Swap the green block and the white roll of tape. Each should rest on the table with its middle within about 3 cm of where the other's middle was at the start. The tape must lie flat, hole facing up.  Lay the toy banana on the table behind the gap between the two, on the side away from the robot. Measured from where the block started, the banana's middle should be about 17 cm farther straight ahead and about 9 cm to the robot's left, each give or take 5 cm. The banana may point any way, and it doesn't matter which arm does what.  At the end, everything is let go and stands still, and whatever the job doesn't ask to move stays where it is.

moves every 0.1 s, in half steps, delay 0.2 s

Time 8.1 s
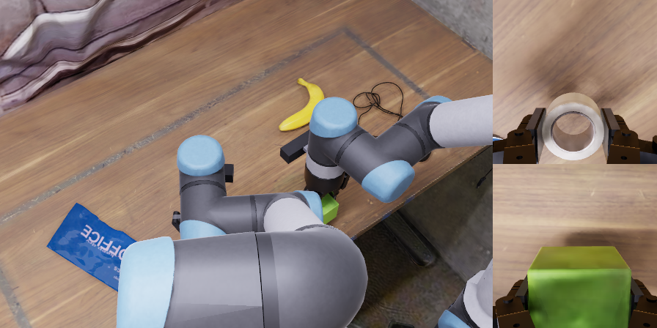C555 R538770413501600500579500561052 L483772395500600500600500494037

R498496502 L496498503
R498496502 L496498503
R498496502 L498498502
R498496502 L498498502
R498498502
R498498502
R498498502
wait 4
L480484483
L440450432
L396410365
L384394315
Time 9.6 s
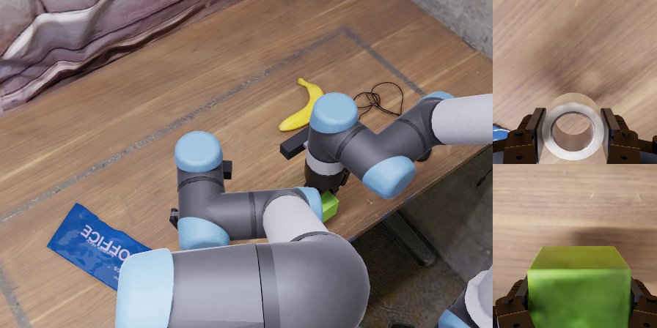C555 R538769413501600500579500561052 L480768392500600500600500494037

L406406310
L444440358
L478474429
L496496480
L502504498
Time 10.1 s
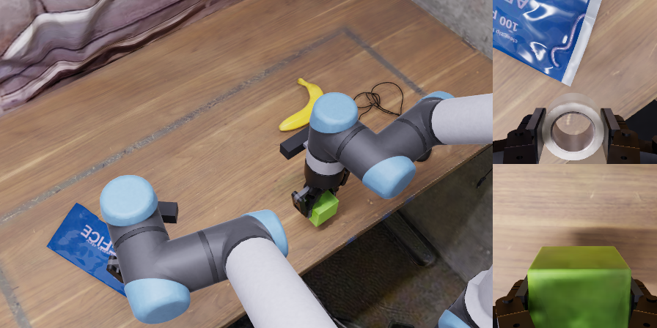C555 R538769413500600500579500561052 L461750359500600501600500494037

L502504498
L502504498
L502504498
L502504498
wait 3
R478498500
R416494498
R336496483
R272506451
R253520416
